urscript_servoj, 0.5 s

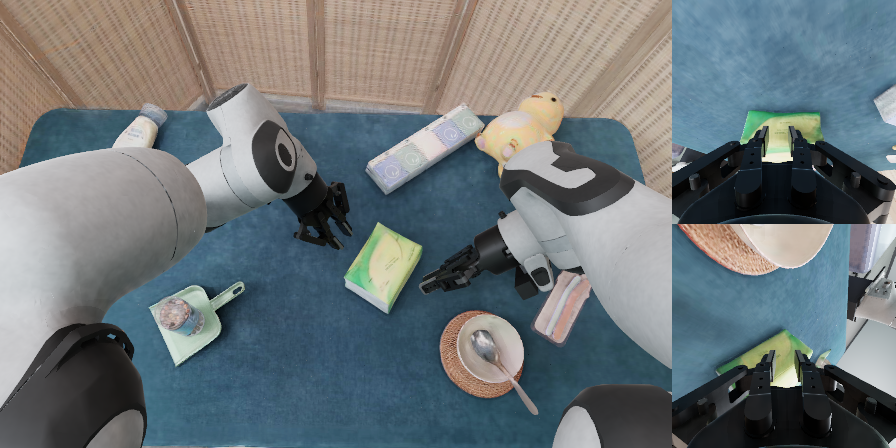R joints 10 24 -20 -125 49 105 43, 445 -179 87, -31 69 -65, -64 36 68, 24. L joints -8 29 -7 -111 -39 123 -94, 522 -5 88, -30 -52 -80, 88 -48 -2, 25. Camera 246 -8 838, 37 1 -93, 7 -100 1
servoj([0.1828, 0.4176, -0.3501, -2.1774, 0.8478, 1.8304, 0.7474]) # right
rq_move(184) # right
servoj([-0.1436, 0.5110, -0.1230, -1.9443, -0.6790, 2.1388, -1.6486]) # left
rq_move(181) # left

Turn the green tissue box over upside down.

servoj([0.2000, 0.5248, -0.2991, -2.1099, 0.9222, 1.8826, 0.7480]) # right
servoj([-0.1900, 0.5689, -0.1440, -1.9479, -0.7011, 2.2358, -1.6380]) # left
rq_move(180) # left
